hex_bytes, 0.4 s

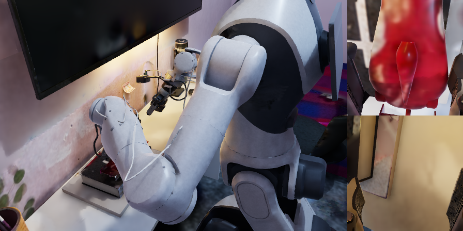R -89 628 928, -57 80 -19, 21 37 91, 85. L -176 660 681, -3 95 30, 92 15 -38, 80. Camera 772, 0 57 82, 100 0 0

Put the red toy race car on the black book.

8008008008008008004C77CD6CF8638037F9803AE4
